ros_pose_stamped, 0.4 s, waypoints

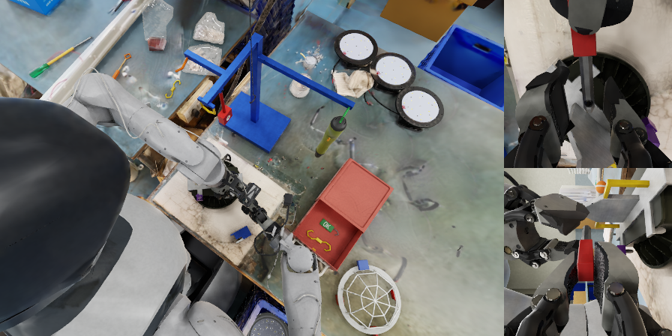R 304 -114 148, 22 97 -5, 4 -6 -100, 13. L 304 -56 154, 9 -29 -95, -100 -1 -9, 26. Camera 190 -218 992, 25 18 -95, 58 -81 0
right_pose: {position: {x: 0.3036, y: -0.1138, z: 0.1482}, orientation: {x: -0.722, y: 0.063, z: -0.096, w: 0.682}}
right_gripper: {position: 0.0125}
left_pose: {position: {x: 0.3044, y: -0.0563, z: 0.1535}, orientation: {x: 0.696, y: -0.701, z: 0.136, w: 0.074}}
left_gripper: {position: 0.0263}

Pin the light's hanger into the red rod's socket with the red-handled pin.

right_pose: {position: {x: 0.3039, y: -0.1144, z: 0.1482}, orientation: {x: -0.721, y: 0.061, z: -0.097, w: 0.683}}
right_gripper: {position: 0.0000}
left_pose: {position: {x: 0.3028, y: -0.0480, z: 0.1787}, orientation: {x: 0.699, y: -0.698, z: 0.135, w: 0.074}}
